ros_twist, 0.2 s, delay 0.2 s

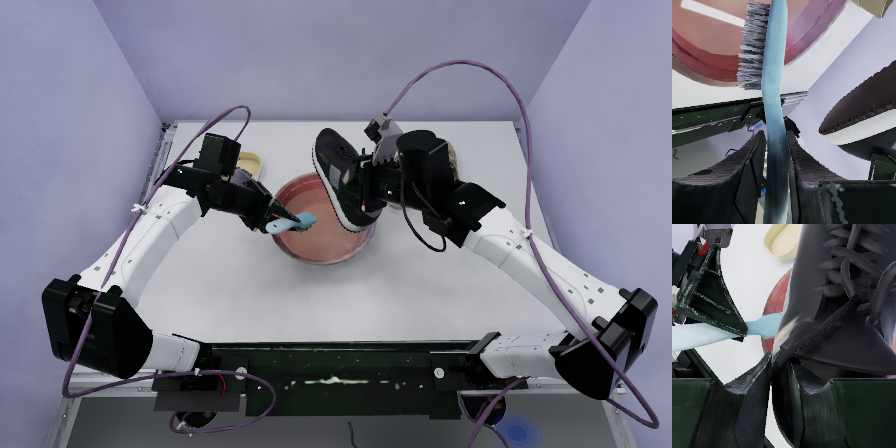R 293 -8 281, 55 72 -41, 58 -69 -43, 11. L 270 104 205, 21 -64 -74, 58 -53 62, 16. Camera -111 12 849, 50 0 -86, 0 -100 0

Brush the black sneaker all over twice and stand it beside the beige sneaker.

right_twist: {linear: {x: -0.004, y: -0.002, z: -0.005}, angular: {x: 0.00, y: 0.02, z: 0.01}}
right_gripper: {position: 0.000}
left_twist: {linear: {x: 0.047, y: -0.031, z: -0.136}, angular: {x: -0.02, y: -0.03, z: -0.01}}
left_gripper: {position: 0.000}
